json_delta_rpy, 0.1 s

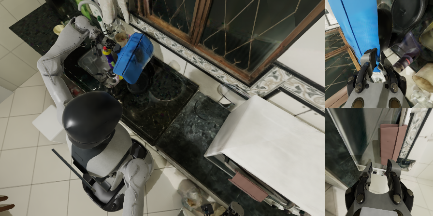R 189 -701 310, 96 4 -26, 26 1 96, 39. L 497 361 294, 26 -76 -60, -5 61 -79, 8. Camera 120 -318 1149, 26 21 -94, 62 -78 0

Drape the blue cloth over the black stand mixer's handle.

{"left": {"position": {"x": 3.2, "y": -2.4, "z": -6.9}, "rotation": {"roll": 0.9, "pitch": -0.2, "yaw": -0.2}, "grip": 0.00}}
